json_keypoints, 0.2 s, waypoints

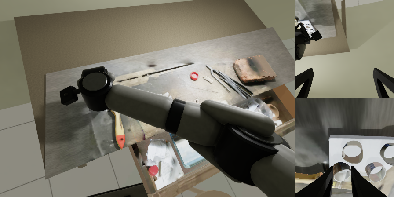R 498 11 26, 1 -13 -99, 100 8 0, 24. L 282 244 336, 58 2 -82, 1 100 3, 89. Camera 248 45 579, 38 -29 -88, -22 -95 22
{"right": {"points": [497.1, 26.7, 144.6, 475.9, 8.7, 25.8, 520.1, 12.4, 25.6]}, "left": {"points": [212.7, 242.1, 434.2, 282.6, 298.4, 337.7, 281.5, 189.4, 334.9]}}

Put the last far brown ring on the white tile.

{"right": {"points": [497.7, 29.4, 143.4, 470.6, 10.6, 24.5, 527.4, 16.0, 24.4]}, "left": {"points": [211.9, 240.8, 432.6, 281.8, 297.0, 336.1, 280.8, 188.0, 333.4]}}
